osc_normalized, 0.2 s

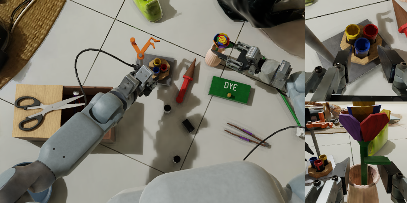R 477 -222 143, 63 75 -18, 77 -64 1, 38. L 441 -7 72, 46 -54 -71, -76 -65 0, 36. Camera 115 53 1435, 16 -3 -99, -17 -99 0

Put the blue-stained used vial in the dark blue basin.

[-0.002, -0.004, 0.001, 0.003, -0.007, -0.004, 0.22, 0.024, -0.029, -0.087, 0.000, 0.000, 0.000, 0.30]
